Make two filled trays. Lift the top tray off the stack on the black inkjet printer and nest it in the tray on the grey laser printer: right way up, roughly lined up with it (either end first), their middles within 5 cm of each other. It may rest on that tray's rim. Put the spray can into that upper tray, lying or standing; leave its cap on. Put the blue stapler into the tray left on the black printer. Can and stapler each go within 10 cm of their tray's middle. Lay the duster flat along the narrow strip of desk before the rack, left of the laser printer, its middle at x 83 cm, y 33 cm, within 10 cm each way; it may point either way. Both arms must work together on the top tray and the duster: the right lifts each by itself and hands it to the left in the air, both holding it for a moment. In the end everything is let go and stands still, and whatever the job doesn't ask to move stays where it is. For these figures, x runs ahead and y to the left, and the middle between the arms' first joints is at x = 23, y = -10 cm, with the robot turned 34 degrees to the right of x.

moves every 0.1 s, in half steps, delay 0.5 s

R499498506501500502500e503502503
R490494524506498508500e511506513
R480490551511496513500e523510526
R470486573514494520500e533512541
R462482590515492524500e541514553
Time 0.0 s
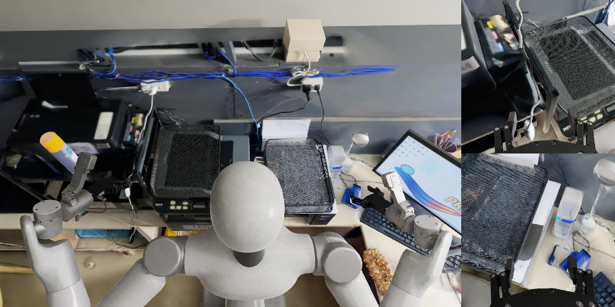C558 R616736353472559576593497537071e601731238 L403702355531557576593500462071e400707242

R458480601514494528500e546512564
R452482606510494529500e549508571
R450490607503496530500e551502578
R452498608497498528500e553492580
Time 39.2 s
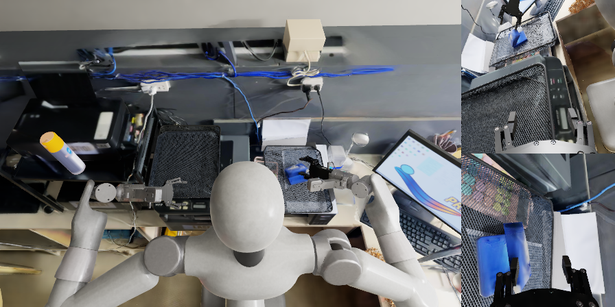C558 R568748389435548559495420560058e627723271 L456723348585549519497542409070e388702258

R700542367513560550500e400518394
R689544345512562536500e403504407
R650538353509554521500e421496428
R590524396504536509500e449492457
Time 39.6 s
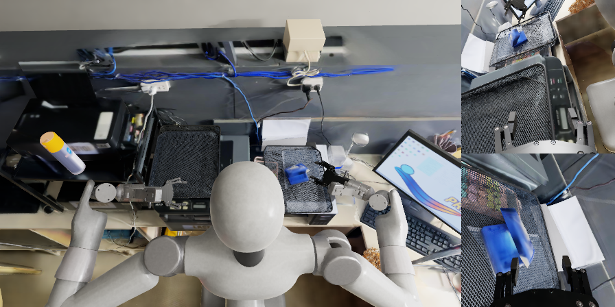C558 R585748382429525566530425559058e618730259 L456723348585549519497542409070e388702258

R535512455500514502500e477496482
R507502489
hold
hold
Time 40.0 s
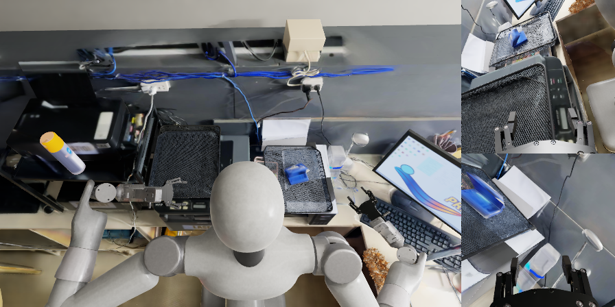C558 R623754356457496590571437531058e601735241 L456723348585549519497542409070e388702258

hold
hold
R524532467489510502500e489492487
R576618368457530500500e463470456
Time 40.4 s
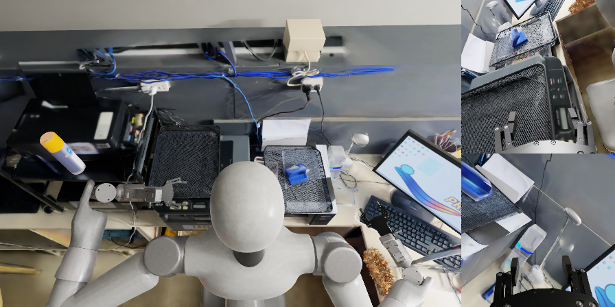C558 R631756347467495594575438523058e594733236 L456723348585549519497542409070e388702258

R624700219418556501500e430438424
R584632284442542503500e447452446
R566608203431548504500e439434444
R543572284450534503500e459452464
R530552174435550505500e439428455
R515526282454532502500e461452472
R495498225448540502500e451438472
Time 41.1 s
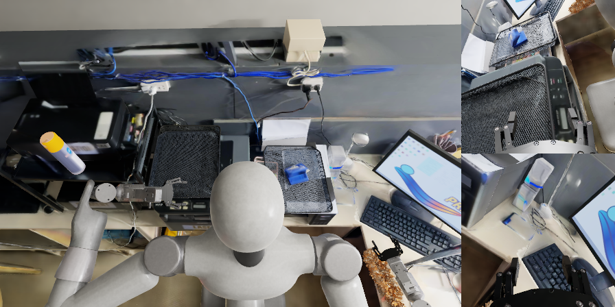C558 R646781315490528596581446524058e587727228 L456723348585549519497542409070e388702258

R487486267456532504500e461448481
R487484353473522502500e476466488
R497494470494504501500
hold
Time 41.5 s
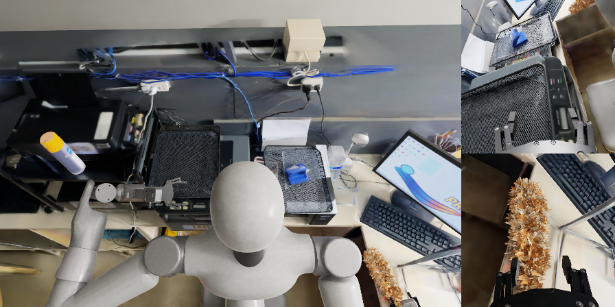C558 R655796263513564576588457520058e577716220 L456723348585549519497542409070e388702258

hold
hold
hold
R509506504
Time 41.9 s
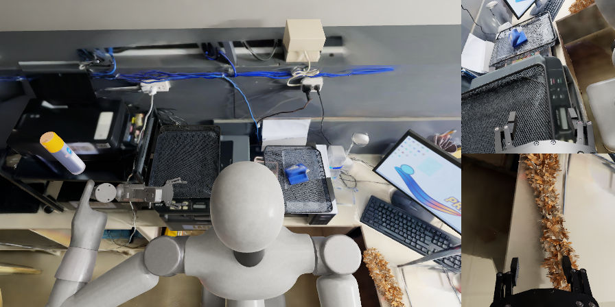C558 R653794227524580556592463513058e570708216 L456723348585549519497542409070e388702258

R519514509498498500500
R523518514498496500500
R523518516499496498500
R523518516e514526510
R514510511498498500500e508524508
R518510512
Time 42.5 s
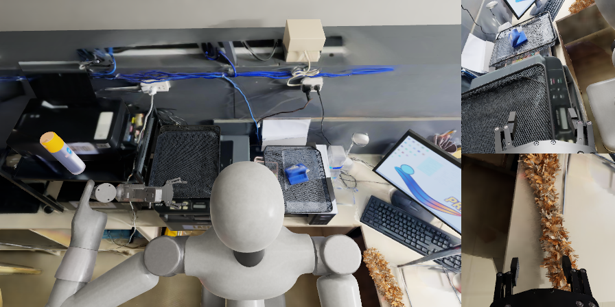C558 R654795227524580555592463514058e571708216 L456723348585549519497542409070e388702258

R522512513498498500500
R525516516498496500500
R525516516
R523518516499496498500
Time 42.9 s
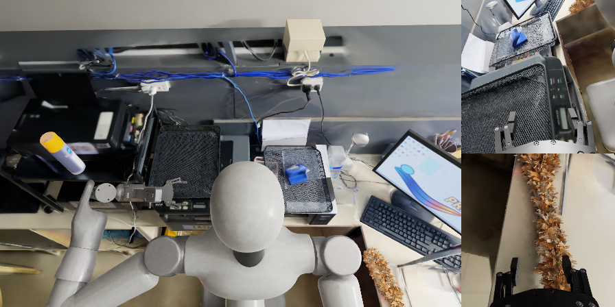C558 R658798229523581554591463517058e575712218 L456723348585549519497542409070e388702258

R516512510
R509514512
R507520516
R508524520
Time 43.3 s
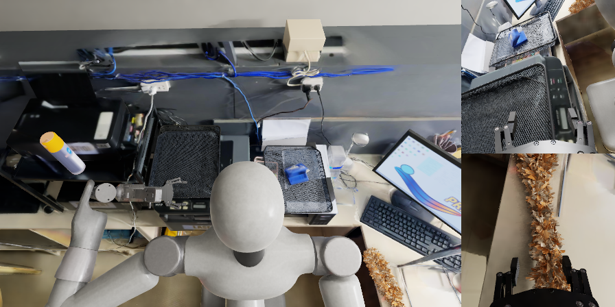C558 R662801231522582553591463519058e579714219 L456723348585549519497542409070e388702258

R508526518
R508526518
R507518516
R507518516
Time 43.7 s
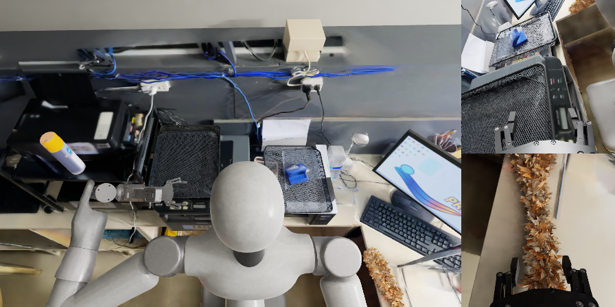C558 R665804233522582553590463521058e582716221 L456723348585549519497542409070e388702258

R507522514
R506524518
R507518514
R504510509502500500460
